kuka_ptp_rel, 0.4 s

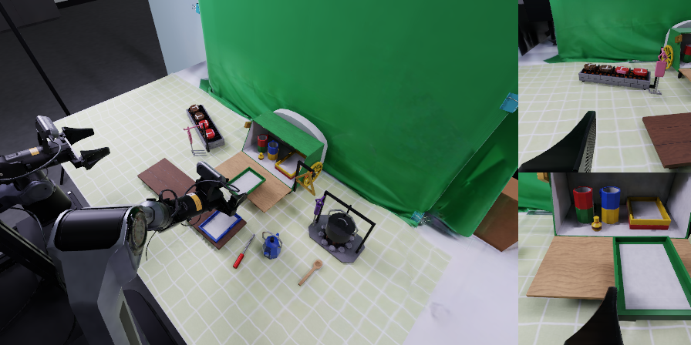R joints 52 114 -52 66 -48 -32, 395 -51 89, 91 5 -41, 5 -100 1, 70. L joints 4 0 2 -12 15 15, 181 297 168, 98 1 -19, 1 -100 -3, 100. Camera 125 -444 698, 45 48 -75, 74 -68 0

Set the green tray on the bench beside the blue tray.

R: PTP_REL {A1 8.16, A2 -0.66, A3 2.65, A4 5.50, A5 -3.74, A6 0.86}
R: GRIP(58.9)
